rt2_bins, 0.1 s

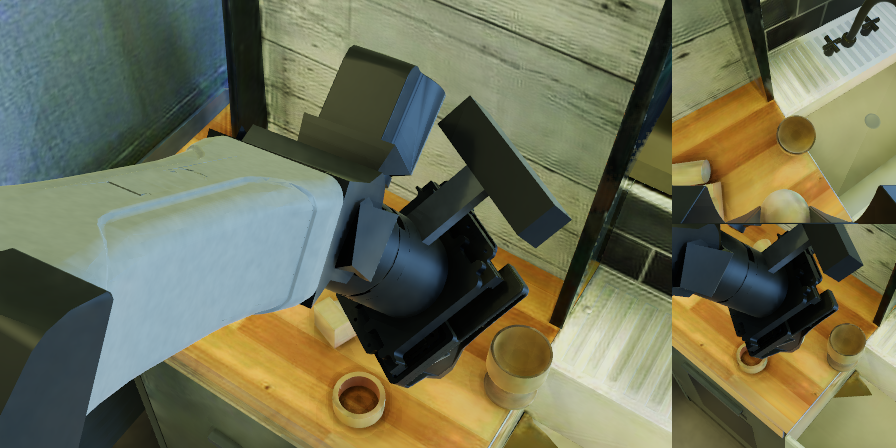R 312 -6 96, 51 -33 -79, -54 -84 1, 37. Camera 16 -131 633, 51 34 -79, 56 -83 0

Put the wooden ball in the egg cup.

0 137 118 125 126 123 127 166
